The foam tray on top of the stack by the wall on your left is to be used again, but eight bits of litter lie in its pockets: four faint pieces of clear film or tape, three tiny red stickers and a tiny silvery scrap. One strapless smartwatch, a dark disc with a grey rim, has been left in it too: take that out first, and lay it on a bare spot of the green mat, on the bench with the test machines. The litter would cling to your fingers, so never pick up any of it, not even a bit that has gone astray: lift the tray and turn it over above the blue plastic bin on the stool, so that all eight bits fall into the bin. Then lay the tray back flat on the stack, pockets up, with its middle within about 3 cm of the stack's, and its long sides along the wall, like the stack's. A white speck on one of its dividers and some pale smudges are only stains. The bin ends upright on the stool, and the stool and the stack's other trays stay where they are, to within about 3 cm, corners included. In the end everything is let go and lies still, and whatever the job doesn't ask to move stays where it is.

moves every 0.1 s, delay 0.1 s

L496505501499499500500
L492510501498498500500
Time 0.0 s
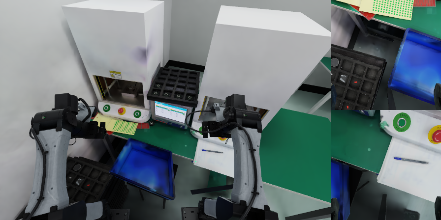C545 R557631341497590544600502502098 L422630340500588547600500501098

L481524503496496499500
L471535504494495499500
L459550507492493498500
L454558511491493497500
L449564513490492497500
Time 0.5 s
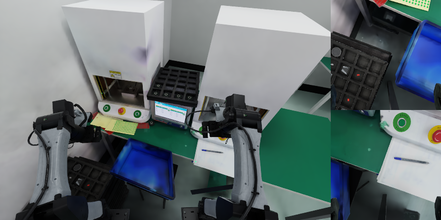C545 R557631341497590544600502502098 L412643340497592538599499510098

L447564515491493497500
L447564515492493498500
L446564514492492498500
L445564513491492499460
L443565512490491499460
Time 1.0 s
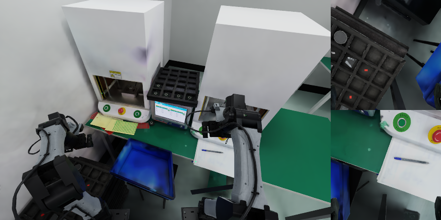C545 R557631341497590544600502502098 L391671343499598521597495525089

L442566510489491500470
L440563511490490500490
L442562510491491501494
L445564508492491501500
L457566502493493501500
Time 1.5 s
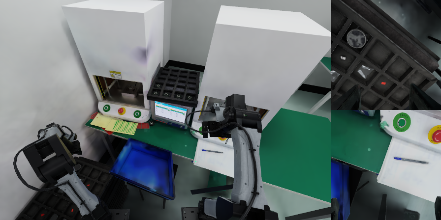C545 R557631341497590544600502502098 L369701347501600506593497538049

L465566499494494501500
L475562496495496501500
L479557497497497501500
L485543498
L489530498
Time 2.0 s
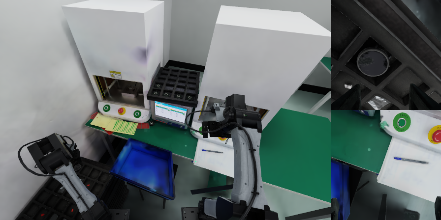C545 R557631341497590544600502502098 L358729346502600498590499543049

L491515500
L494507499
L497505497
L498505495
L499505494
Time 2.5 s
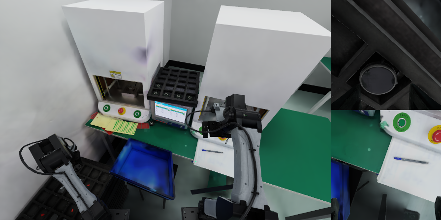C545 R557631341497590544600502502098 L356732348499600501590500544049

L500505494
L500504494
L501502495
L502500497
L502500498
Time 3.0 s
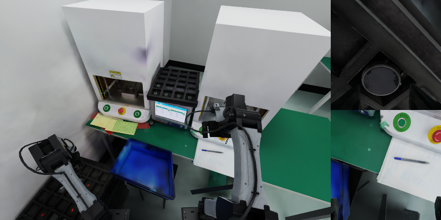C545 R557631341497590544600502502098 L356733346500600499590500544049

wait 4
L500502499
L499504498500499500500
L498506497
L498508496
L498508497
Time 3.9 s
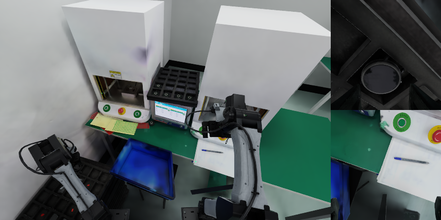C545 R557631341497590544600502502098 L356734345501600498590500544049

L499508499
L500506500
L500505500
L500503500
L500503500
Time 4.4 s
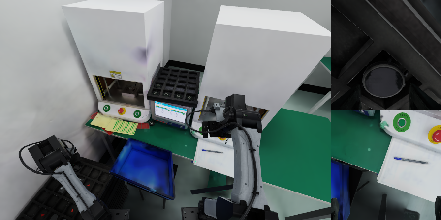C545 R557631341497590544600502502098 L356735345501600498589500545049

L500503500
L500503500
L501503499
L501502499
L502502498
L502501498
L501501498
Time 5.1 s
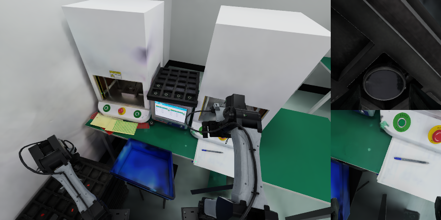C545 R557631341497590544600502502098 L355736345500600499589500545049

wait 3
L499501500
L499503501
L500505500
L501506499500499499500
L500506500
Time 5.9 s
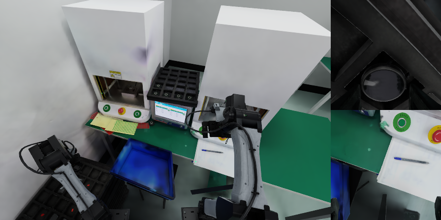C545 R557631341497590544600502502098 L356737345501600498589500545049

L500506500
L500506501
L500507500
L501506500
L501505499
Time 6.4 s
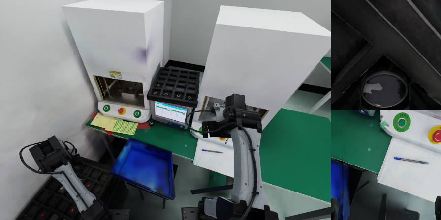C545 R557631341497590544600502502098 L356738345501600498589500545049

L501505499
L501505499
L501505500
L501505499
L501504499
L501504499
L502504499
L501504499
L502504499
L502503499
L501503499
L501506499499500499495
L501508499499500499495
L500506500499500500495
L501505499499500500495
L501505499499500500495
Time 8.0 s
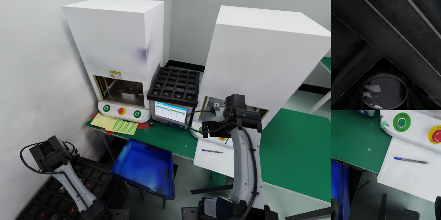C545 R557631341497590544600502502098 L356739345502600498589499545046

L500500500500500500509
hold
hold
hold
L500499500500500500490
L500497500
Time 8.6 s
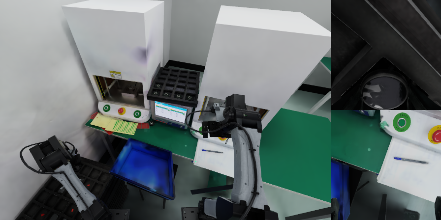C545 R557631341497590544600502502098 L356739345502600498589499545046

L500491500
L500484500
L499467501
L499450501
L499422501
L497397503
L497379508503501503490
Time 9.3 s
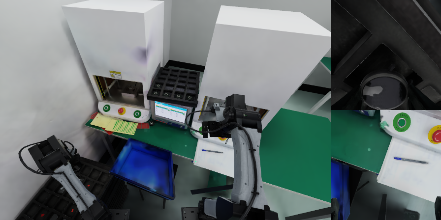C545 R557631341497590544600502502098 L357733343505600495589498545045

L500374509504501504490
L524386509502504502490
L548400509500507500490
L574426513499511499490
L588444520499513500490
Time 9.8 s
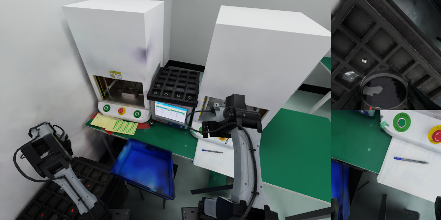C545 R557631341497590544600502502098 L360698348501600499591500542045

L593461522500513501490
L591472520501512501490
L586477520503510502490
L583478522504510502490
L582476526506509503490
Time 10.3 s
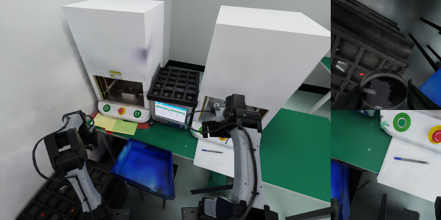C545 R557631341497590544600502502098 L397692357503600493598499521045

L582476528507510503490
L583477527507509502490
L582477528507509501490
L582479529507509501490
L583484527504509500490
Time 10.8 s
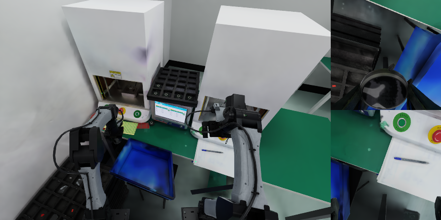C545 R557631341497590544600502502098 L431691369500600496600500502045

L584487523502510500490
L584486522502510500490
L581485519501510500490
L578485516501509500490
L555501507500506500490
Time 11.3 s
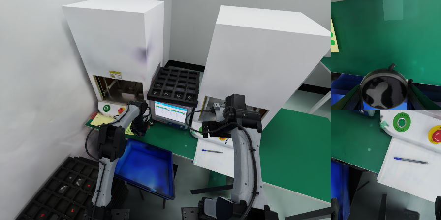C545 R557631341497590544600502502098 L467692382500600499599500483045

L533517497499503501490
L512521490497501501490
L504519498
L504510503503499499490
L505504504505499499490
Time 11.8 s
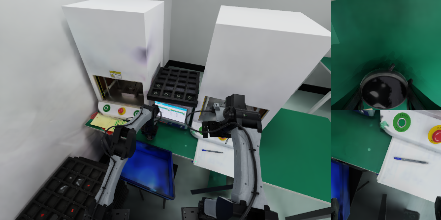C545 R557631341497590544600502502098 L478704381498600495597501478045

L504499503504499499490
L504499504504499499490
L504499504503499499490
L504499503503499499490
L504499504503499499490
L504498504503499499490
L505498504503499499490
L504498504503499499490
L504499503503499499490
L504499504503499499490
L504498504503499499490
L504499503503499499490
L504498504503499499490
L504499504503499499517
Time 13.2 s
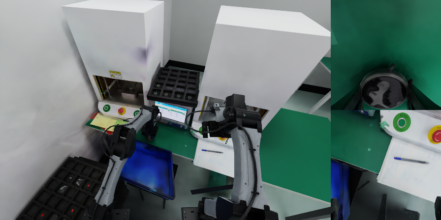C545 R557631341497590544600502502098 L478704381498600495598501478045

L504498504503499499517
L504498503503499500513
L503493501
L502493499
L502493499
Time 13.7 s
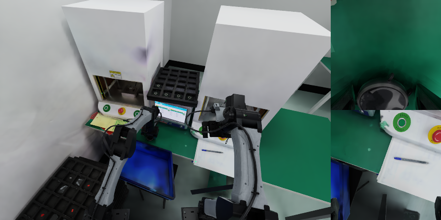C545 R557631341497590544600502502098 L478706382499600497598500479061

L501486499
L501480499
L496463499501499499500
L492445498501498499500
L468445490501490499500
L444452481500482499500
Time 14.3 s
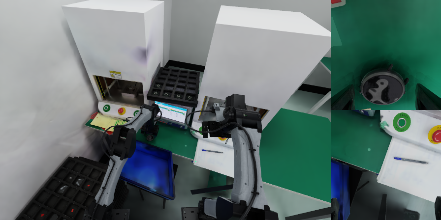C545 R557631341497590544600502502098 L478700382499600498598500480061

L420465472499474499500
L415473478502471498500
L419481481504471498500
L425485482504472498500
L427487482504473498482
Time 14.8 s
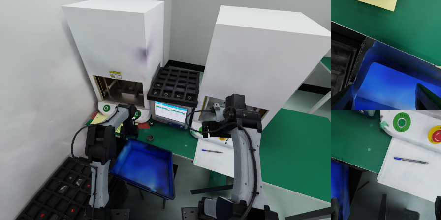C545 R557631341497590544600502502098 L445694370499600491599502515062

L425486482504473498482
L423486481504473498490
L423486480504473499500
L424488478503473499500
L425491477502473499500
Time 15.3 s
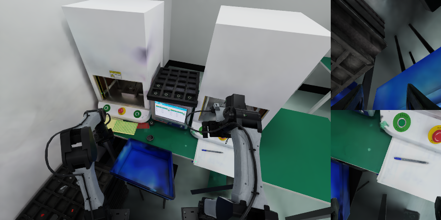C545 R557631341497590544600502502098 L411694360503600491585502552044

L428502477500472497500
L431513478498471495500
L444532484497473492500
L455545489495475490500
L472554495495478488500
